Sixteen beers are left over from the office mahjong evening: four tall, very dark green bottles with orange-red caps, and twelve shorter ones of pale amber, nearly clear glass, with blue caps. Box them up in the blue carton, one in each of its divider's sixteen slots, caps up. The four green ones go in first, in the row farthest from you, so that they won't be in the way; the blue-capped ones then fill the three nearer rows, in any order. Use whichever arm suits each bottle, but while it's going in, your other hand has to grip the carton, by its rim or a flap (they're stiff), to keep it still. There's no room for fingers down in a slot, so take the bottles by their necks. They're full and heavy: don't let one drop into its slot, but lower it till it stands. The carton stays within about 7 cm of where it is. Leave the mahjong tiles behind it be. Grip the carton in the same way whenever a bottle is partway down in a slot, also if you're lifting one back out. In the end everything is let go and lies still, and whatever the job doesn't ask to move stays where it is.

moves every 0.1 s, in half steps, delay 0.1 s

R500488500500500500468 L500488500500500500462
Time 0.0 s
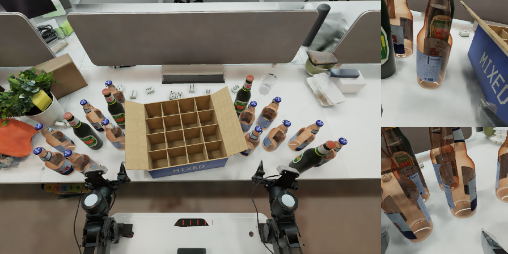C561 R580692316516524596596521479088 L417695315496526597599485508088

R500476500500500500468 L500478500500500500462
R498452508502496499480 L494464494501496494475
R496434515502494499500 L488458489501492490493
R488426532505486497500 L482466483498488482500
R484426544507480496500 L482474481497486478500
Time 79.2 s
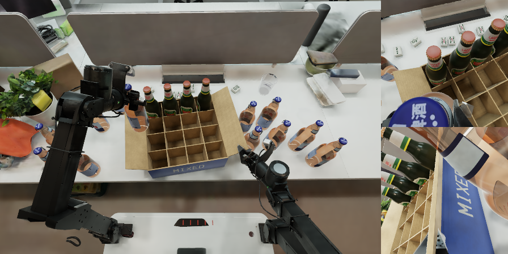C561 R546685332452528583558581506004 L450636357523572566595499468041

L568476536523512492490
L568476536523510492490
L568476536523510492490
L568476536523510492490
L562474535522510490490
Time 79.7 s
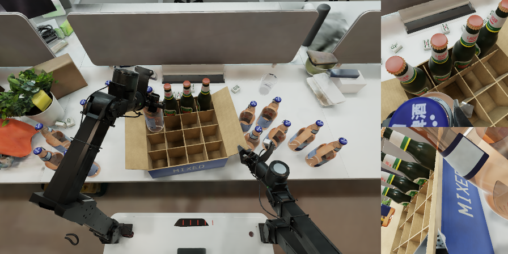C561 R546685332452528583558581506004 L465645361529572563591499459041

L542462530522506490490
L535460527522504490490
L531458525524504489490
L532460527524504489490
L532458522522504490490
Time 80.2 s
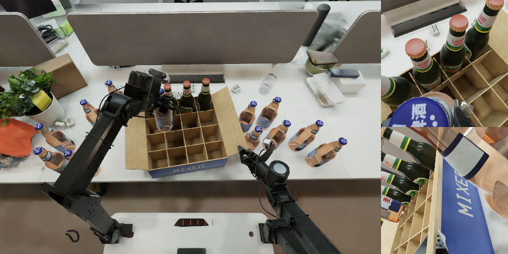C561 R546685332452528583558581506004 L472650364531572562590499456041

L526452521522504490490
L521450520522502490490
L516452520522502490490
L513454520522500490490
L515456519521502488490
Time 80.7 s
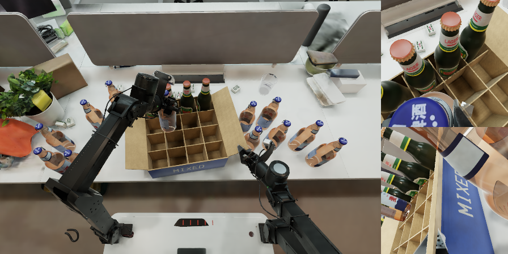C561 R546685332452528583558581506004 L475653365532572561589499454041

L517454518521502488490
L514446517523502487490
L512444514521502488490
L509444511519502489490
L509444511518502491490
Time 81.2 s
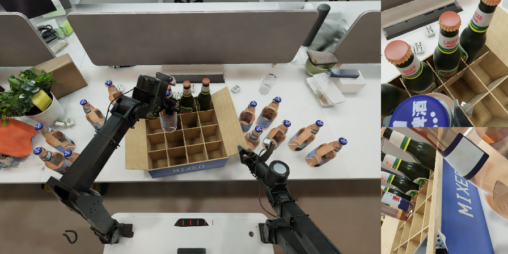C561 R546685332452528583558581506004 L476655366533571562589499454041

L509444511518502491490
L509444511518502491490
L509448511518500491490
L507454510516500492490
L503468505511500495490
L499484503
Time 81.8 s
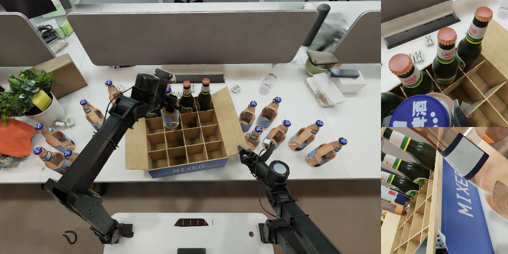C561 R546685332452528583558581506004 L477649368536565567588499453041

L498496501
hold
hold
L499508498
L501516497
L501522497
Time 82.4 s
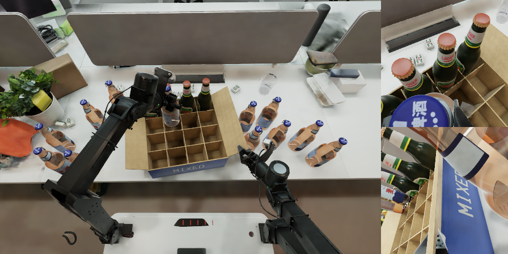C561 R546685332452528583558581506004 L477649367536565567588499453041

L500526500
L501532502
L502538503
L501552504
L501566504
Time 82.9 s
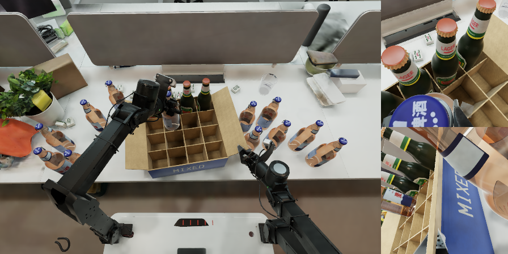C561 R546685332452528583558581506004 L477658367536565567588499453041

L501572504
L502564506
L502540506
L503530505
L503530505
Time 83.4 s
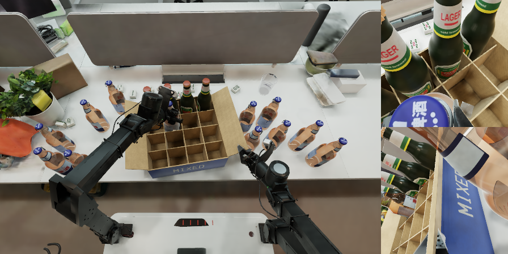C561 R546685332452528583558581506004 L477671367536565567588499453041

L501532502
L500530500
L501524502
L502516503
L501516504
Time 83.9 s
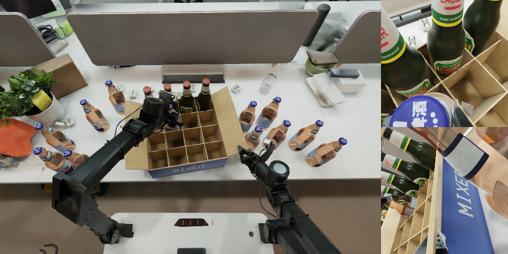C561 R546685332452528583558581506004 L477676367536565567588499453041

L501522502
L501526502
L500528500
L501520502
L501516502
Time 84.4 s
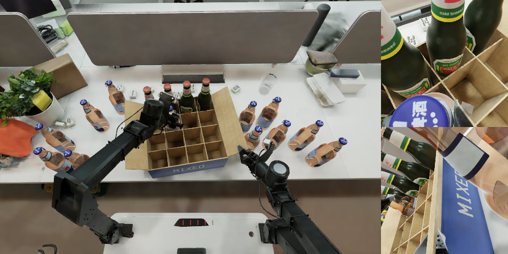C561 R546685332452528583558581506004 L477678367536564568588499453041

L499512503
L501512502
L501512502
L501514502
L500512500
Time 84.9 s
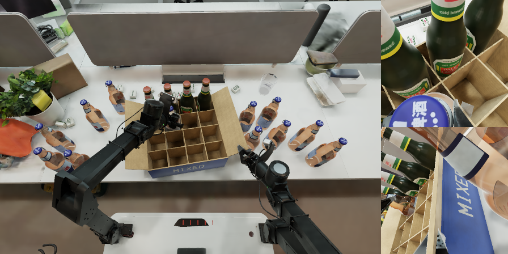C561 R546685332452528583558581506004 L477679368536564568588499453041

L500506500
hold
hold
hold
L500512500
L499524498497500502490
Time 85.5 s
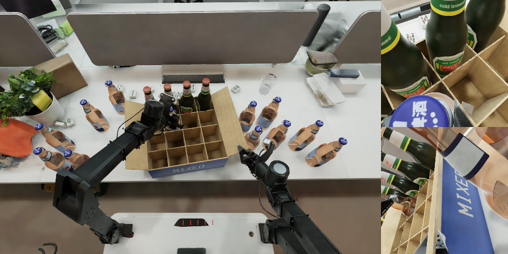C561 R546685332452528583558581506004 L477680367536564567588499453041

L499522498497500502514
L498514497497500502513
L497514495497500502511
L490544478484500508500
L487568470476500511500
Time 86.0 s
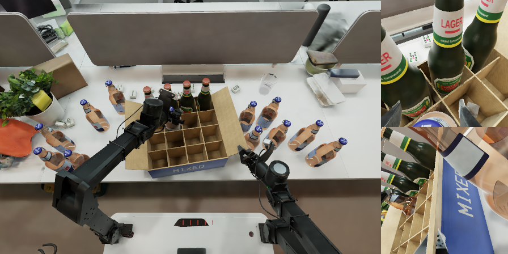C561 R546685332452528583558581506004 L479675371539556573588500453052

L488560475478500510500
L492544481484500508500
L491514479489500505510
L490492478494500502510
L479472466498500501506
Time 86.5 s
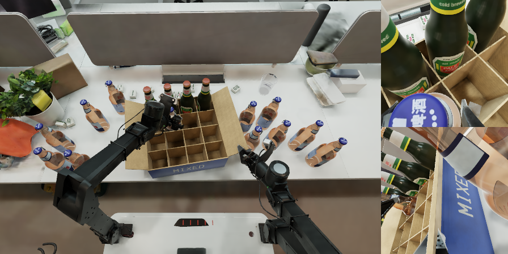C561 R546685332452528583558581506004 L477681367536565567588499453061

L471458457
L458468451500498500500
L448482451498496501500
L442494452497496502500
L443496454497496502500
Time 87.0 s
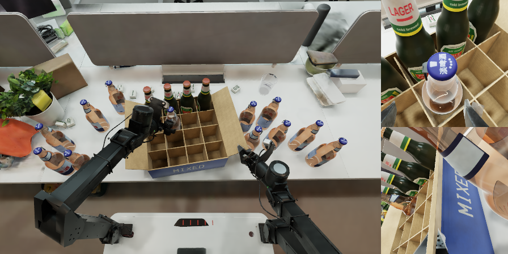C561 R546685332452528583558581506004 L467673357535563569590499456061

L442496457498494501500
L442498457498494501500
L439500456498494501500
L439500456498494501500
L441500455497494502500
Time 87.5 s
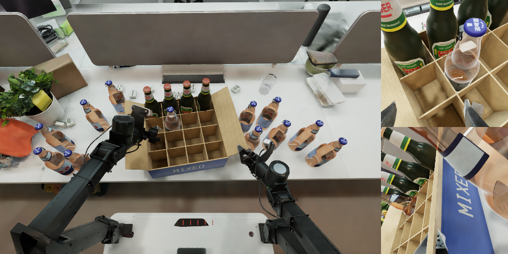C561 R546685332452528583558581506004 L454672348530563571592499461061

L442500457497492502500
L442504457496492501500
L442504457497492499500
L442504457497490499500
L442504457497490502500
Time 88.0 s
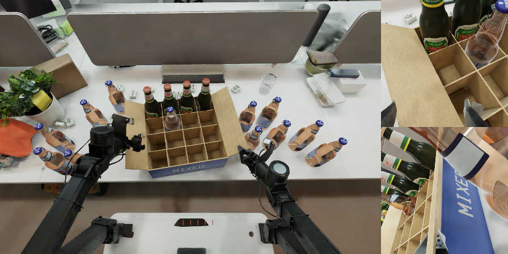C561 R546685332452528583558581506004 L440671338524563574595499470061

L442504457497488502500
L441504455497488502500
L441504455496486501500
L442506457496486501500
L442506457496484501500
